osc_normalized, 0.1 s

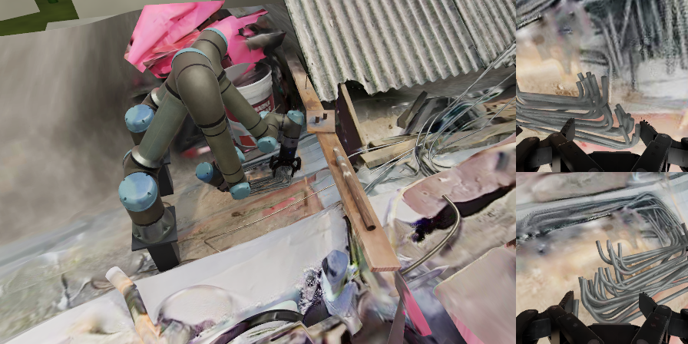R 378 3 -42, 51 26 -82, 83 -40 39, 88. L 588 0 0, -20 -25 -95, 97 -17 -16, 88. Camera 216 -903 1032, 18 67 -72, 97 -26 0

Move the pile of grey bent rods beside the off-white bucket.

[0.012, 0.021, 0.004, 0.022, -0.002, 0.010, -1.00, 0.012, 0.025, 0.006, 0.018, -0.006, 0.008, -1.00]
